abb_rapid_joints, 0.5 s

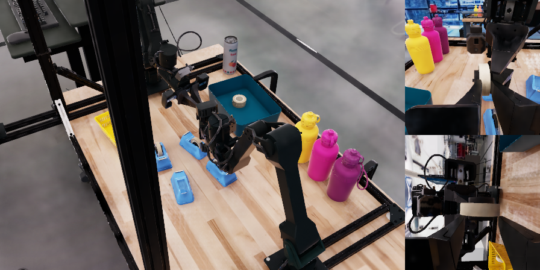R joints 5 116 49 62 16 90, 6 64 151, 20 97 -10, 2 -11 -99, 35. L joints -3 76 16 48 -12 -2, 17 96 161, 16 -96 -22, -99 -16 -1, 11. Camera -449 -754 981, 35 62 -70, 87 -49 0
T_ROB_R: MoveAbsJ [5.3,116.4,48.8,61.8,15.9,89.5], vmax, fine, tool0;
T_ROB_R: g_MoveTo 34.7;
T_ROB_L: MoveAbsJ [-3.0,75.9,16.0,47.7,-12.4,-1.6], vmax, fine, tool0;
T_ROB_L: g_MoveTo 10.7;

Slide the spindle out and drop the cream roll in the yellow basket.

T_ROB_R: MoveAbsJ [5.2,116.9,49.5,61.8,15.7,89.5], vmax, fine, tool0;
T_ROB_R: g_MoveTo 14.1;
T_ROB_L: MoveAbsJ [-3.0,76.0,16.0,47.6,-12.4,-1.6], vmax, fine, tool0;
T_ROB_L: g_MoveTo 0.2;
